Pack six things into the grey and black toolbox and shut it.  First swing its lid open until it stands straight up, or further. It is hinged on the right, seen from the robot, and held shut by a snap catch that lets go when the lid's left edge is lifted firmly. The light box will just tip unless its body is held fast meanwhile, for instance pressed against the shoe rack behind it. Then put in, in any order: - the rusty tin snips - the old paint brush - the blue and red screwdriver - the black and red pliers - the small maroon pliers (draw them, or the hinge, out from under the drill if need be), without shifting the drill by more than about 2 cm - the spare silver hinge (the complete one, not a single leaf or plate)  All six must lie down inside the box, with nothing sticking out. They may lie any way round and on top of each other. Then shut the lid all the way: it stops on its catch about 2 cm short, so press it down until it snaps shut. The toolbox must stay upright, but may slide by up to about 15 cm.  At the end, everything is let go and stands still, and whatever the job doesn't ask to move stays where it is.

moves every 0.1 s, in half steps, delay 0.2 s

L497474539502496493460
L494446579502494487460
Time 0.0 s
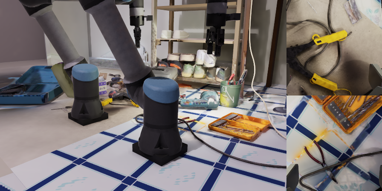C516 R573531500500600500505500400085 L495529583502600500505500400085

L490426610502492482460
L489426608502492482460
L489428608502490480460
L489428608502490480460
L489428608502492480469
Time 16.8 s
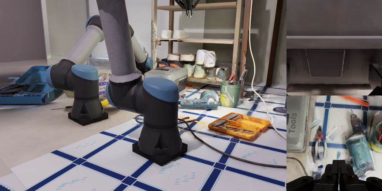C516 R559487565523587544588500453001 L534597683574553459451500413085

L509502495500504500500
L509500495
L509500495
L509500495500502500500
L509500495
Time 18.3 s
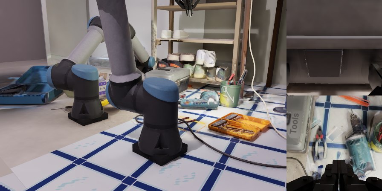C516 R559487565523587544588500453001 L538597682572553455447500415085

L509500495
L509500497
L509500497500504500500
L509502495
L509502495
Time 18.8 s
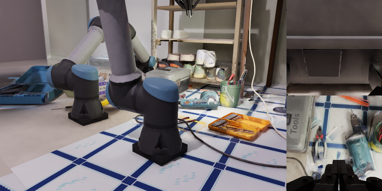C516 R559487565523587544588500453001 L539597682571553454446500416085

L509502495
L509500495500502500500
L507500495
L507500495
L505500496
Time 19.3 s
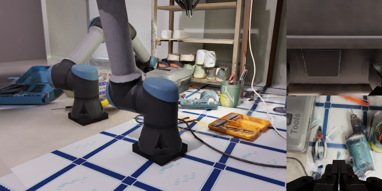C516 R559487565523587544588500453001 L540597681571553453444501417085

L504500499
L504500499
hold
hold
hold
hold
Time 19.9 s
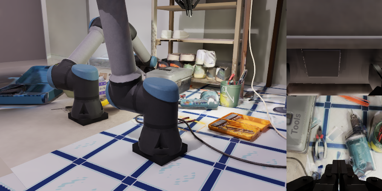C516 R559487565523587544588500453001 L541597681570553453444501417085

L482486509
L462470520
L466472518
L484484510
L497494503
L497494503
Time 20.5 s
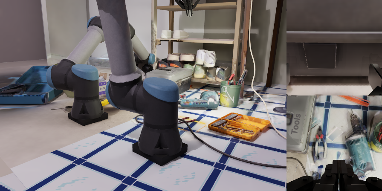C516 R559487565523587544588500453001 L536594683570553452444500417085

L497494503
L499494503
L499496503
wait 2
L492498490497502499460
L485498482496502495460
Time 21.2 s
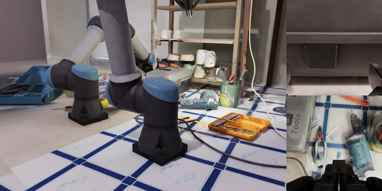C516 R559487565523587544588500453001 L536593684570553453444500417085

L480498473495502493460
L480500473495500493460
L481500471495500493460
L479502471494500494460
L479500471495500493469
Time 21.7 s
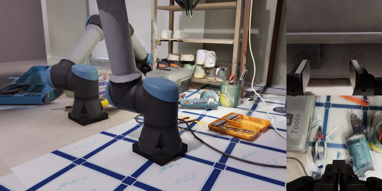C516 R559487565523587544588500453001 L533593679572549451443500418038

L480500473495500493483
L481500471495500493495
L481502471494500494500
L482502473494500494500
L483500476495500493500
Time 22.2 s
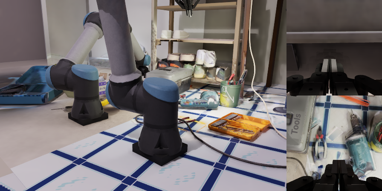C516 R559487565523587544588500453001 L529593673574544449443500418001

L484500478495500493499
L484500478496500495499
L487502481
L488500483497500497499
L490502484
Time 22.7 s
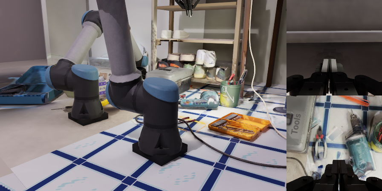C516 R559487565523587544588500453001 L525593668576539447443500418001

L490500484496498495499
L491502486
L492500488
L492502490497500499499
L495500491
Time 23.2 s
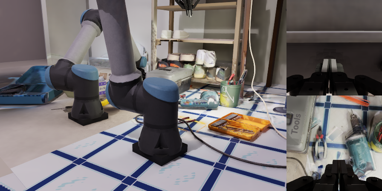C516 R559487565523587544588500453001 L523592665577536447443500418001

L492490484
L491480475499500498499
L493482479
L497494491
hold
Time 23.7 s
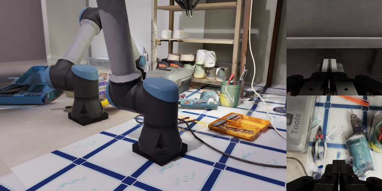C516 R559487565523587544588500453001 L522590662577535447443500418001

hold
R500506506
R502520523
R504544547501502497499
R503572569
R499598587501502497499
R489618600501502497499
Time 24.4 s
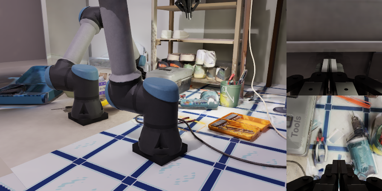C516 R560491570524586544588500452001 L521590661577535447443500418001

R477638608502502495499
R460654608504502494499
R444666600505502496499
R428674591507504495499
R417676576507504495499
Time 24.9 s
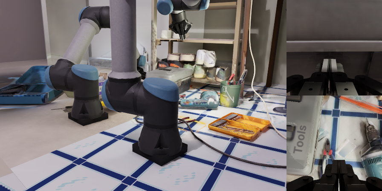C516 R555519593528584546587498451001 L521590661577534447443500418001

R408674558507502495499
R403664539508502497499
R404654523508502497499
R408638509508502497499
R419618499508502497499
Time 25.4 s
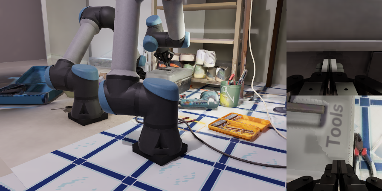C516 R536557608532580551586498449001 L521590661577534447443500418001

R433596490506502500499
R449572488
R469544490502500499499
R485520495
R497508497
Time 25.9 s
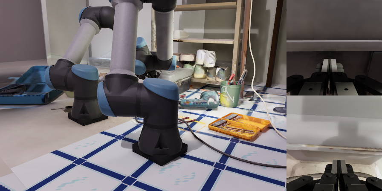C516 R520579608533577555586500448001 L521590661577534447443500418001

R499504498
R499504498
R499504498
R501504497
hold
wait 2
